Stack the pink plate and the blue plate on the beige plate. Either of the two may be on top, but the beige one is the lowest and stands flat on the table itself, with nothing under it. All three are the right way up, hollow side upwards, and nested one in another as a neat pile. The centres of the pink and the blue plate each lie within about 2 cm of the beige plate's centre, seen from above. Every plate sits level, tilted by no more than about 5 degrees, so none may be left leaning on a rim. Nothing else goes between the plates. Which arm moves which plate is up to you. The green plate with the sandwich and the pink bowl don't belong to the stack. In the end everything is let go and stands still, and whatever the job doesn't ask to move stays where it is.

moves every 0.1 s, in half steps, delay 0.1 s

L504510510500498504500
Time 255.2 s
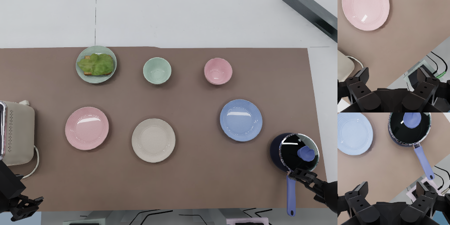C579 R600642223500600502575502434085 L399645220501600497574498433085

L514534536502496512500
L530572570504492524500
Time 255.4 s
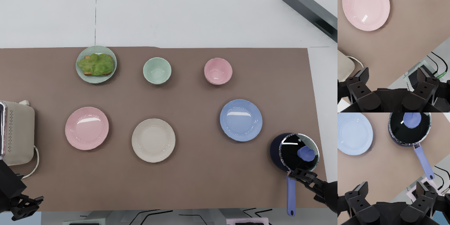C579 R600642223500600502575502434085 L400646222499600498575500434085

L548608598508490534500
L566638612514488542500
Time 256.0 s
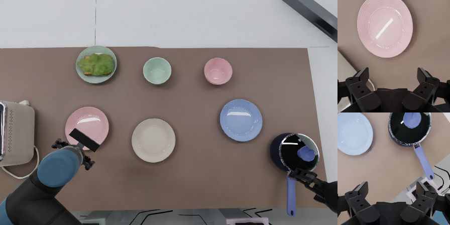C579 R600642223500600502575502434085 L417679248465593512575536444085

L578626540538498530500
L558596524532500520500
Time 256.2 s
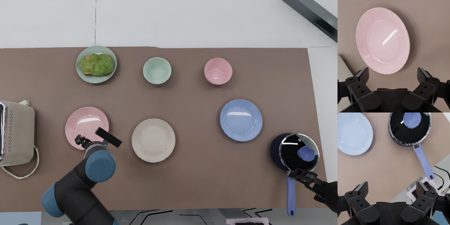C579 R600642223500600502575502434085 L426692254454586523571551450085

L536560512520500512500
L514528502508502506500
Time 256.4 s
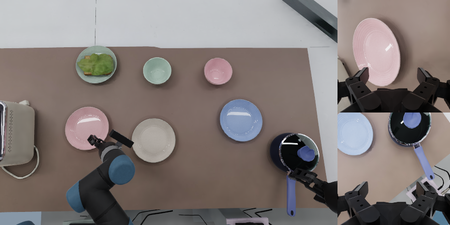C579 R600642223500600502575502434085 L431699256450581531567559456085

L500510498
L496504496
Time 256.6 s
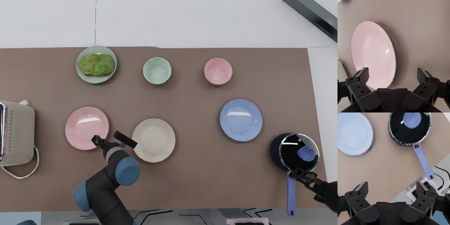C579 R600642223500600502575502434085 L433701257449579533566561457085

L496504496
L496504496
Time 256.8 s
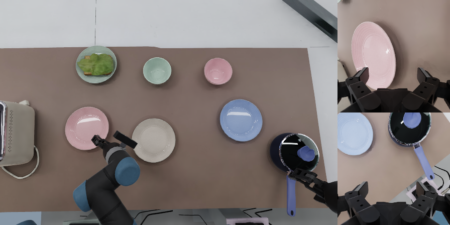C579 R600642223500600502575502434085 L432701256449579533566561457085

L496504498
hold
hold
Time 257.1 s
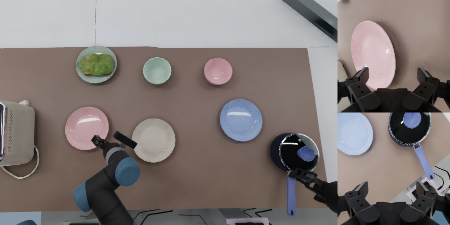C579 R600642223500600502575502434085 L432702256449579533566561457085

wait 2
L494506502500500500460
L490514506500500500460
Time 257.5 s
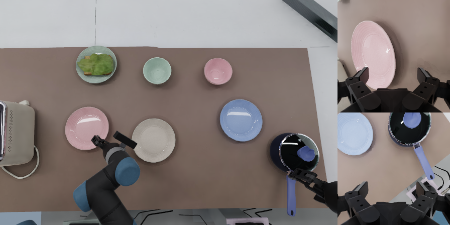C579 R600642223500600502575502434085 L432702256449579533566561457084

L492512506500500500460
L494512506500500500460
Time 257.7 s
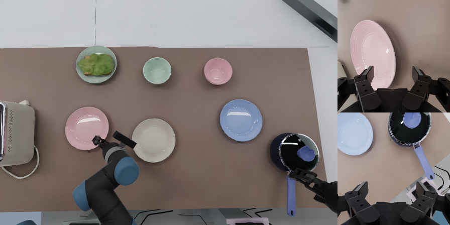C579 R600642223500600502575502434085 L431704257449579533566561457052

L492512506500500500470
L492512506500500500479
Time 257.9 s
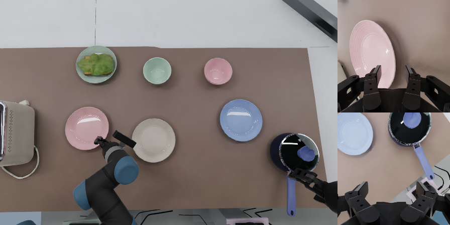C579 R600642223500600502575502434085 L431704257449579533566561457035

L492510506500500500494
L494510506
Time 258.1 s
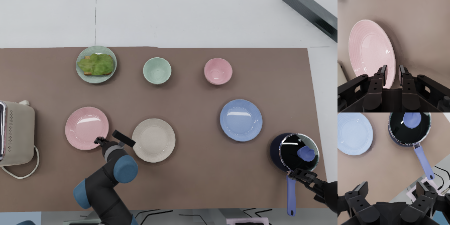C579 R600642223500600502575502434085 L430705258449579533566561457022

L492512506
L494508504
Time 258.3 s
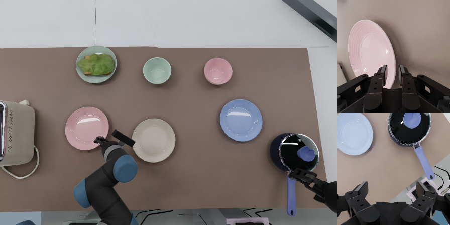C579 R600642223500600502575502434085 L429706258449579533566561457022

L494508504
L494508504
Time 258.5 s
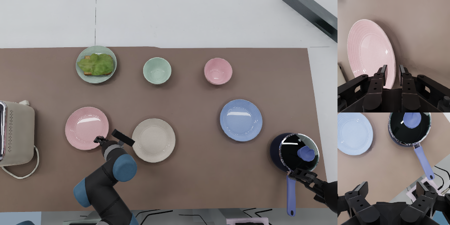C579 R600642223500600502575502434085 L429707259449579533566561457022

L494508504
L494506504
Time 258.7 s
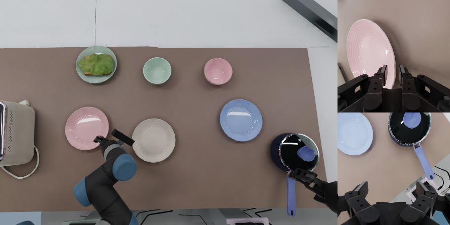C579 R600642223500600502575502434085 L429707259449579533566561457022

L494506504
L494508504
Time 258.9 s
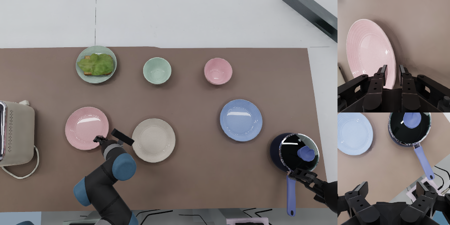C579 R600642223500600502575502434085 L428708259449579533566561457022

L496506502
L496504502
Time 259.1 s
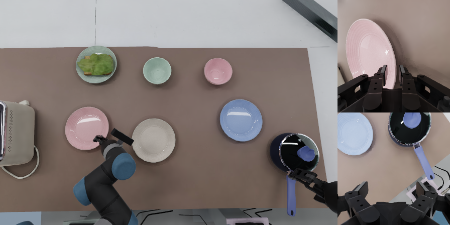C579 R600642223500600502575502434085 L428709259449579533566561457022

L496504502
L496504502
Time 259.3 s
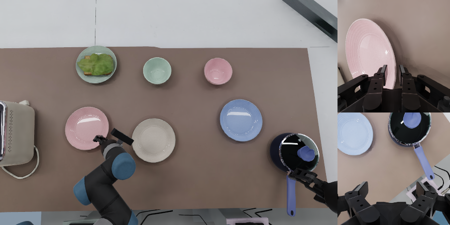C579 R600642223500600502575502434085 L428709260449579533566561457022

L496506502
L496504502
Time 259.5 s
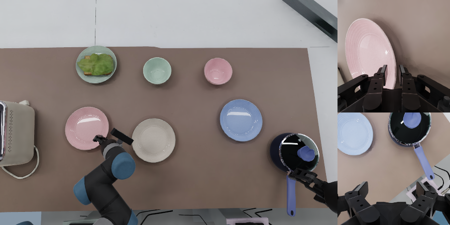C579 R600642223500600502575502434085 L427709260449579533566561457022

L496506502
L498504502
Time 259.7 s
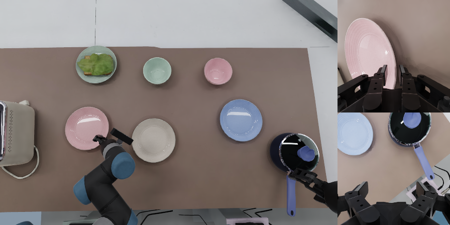C579 R600642223500600502575502434085 L427710260449579533566561457022

L496506502
L496504504
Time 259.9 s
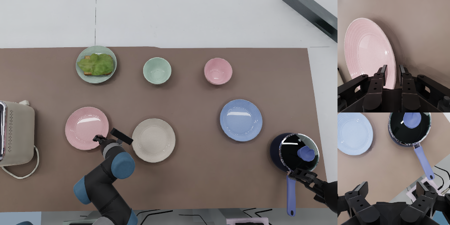C579 R600642223500600502575502434085 L427710260449579533566561457022

L496504504
L498504504
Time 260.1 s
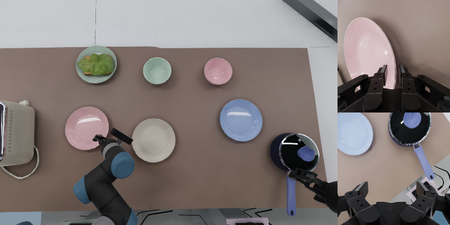C579 R600642223500600502575502434085 L426711260449579533566561456022

hold
hold
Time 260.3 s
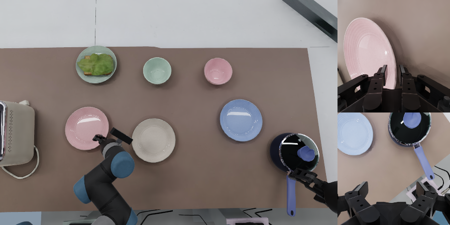C579 R600642223500600502575502434085 L426711260449579533566561456022

hold
hold
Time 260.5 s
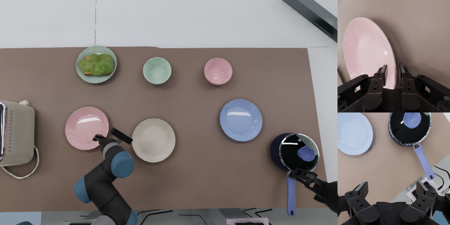C579 R600642223500600502575502434085 L426711260449579533566561456022

L500498500500500500478
L500498500500500500478
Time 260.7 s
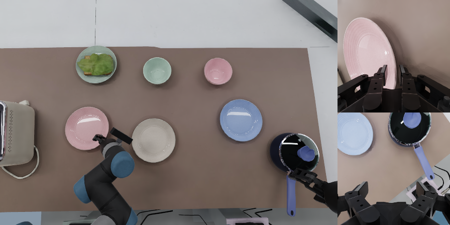C579 R600642223500600502575502434085 L426711261449579533566561456020

L500498500500500500480
L502498500500500500493
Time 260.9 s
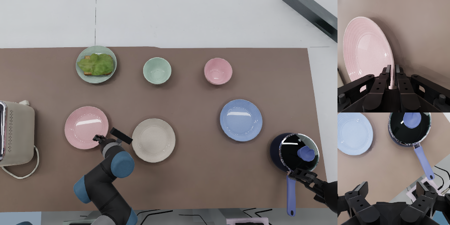C579 R600642223500600502575502434085 L426711260449579533566561456007

L502496500500500500493
L500496500500500500493
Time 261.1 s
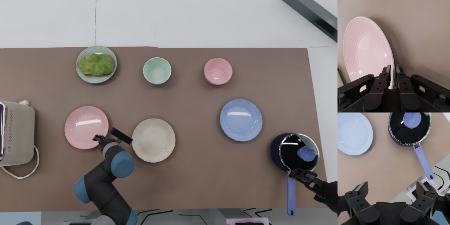C579 R600642223500600502575502434085 L426711261448579533566561456007

L500486500
L500476500
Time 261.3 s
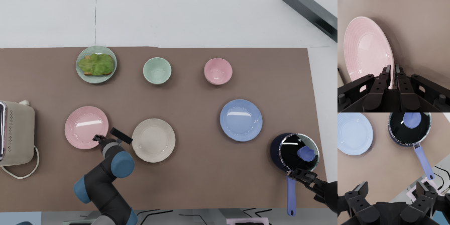C579 R600642223500600502575502434085 L426710261448579533566561456007

L500468500
L502468500
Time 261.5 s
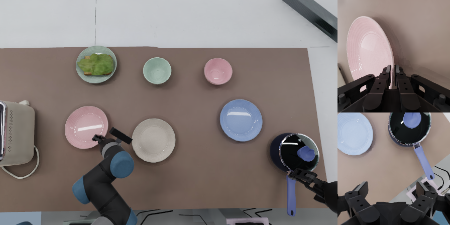C579 R600642223500600502575502434085 L426708261448579533566561456007

L502468500
L502468500
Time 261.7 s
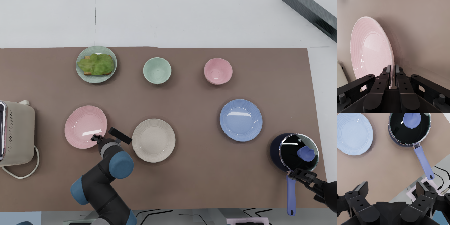C579 R600642223500600502575502434085 L426706261448579533566561456007

L500468500
L500468500
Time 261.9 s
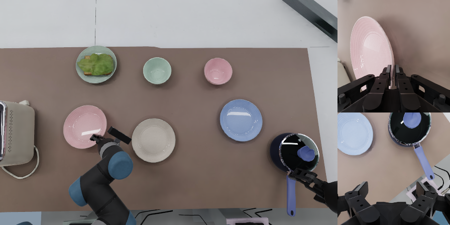C579 R600642223500600502575502434085 L426702260448579533566561456006

L500478500
L502490500
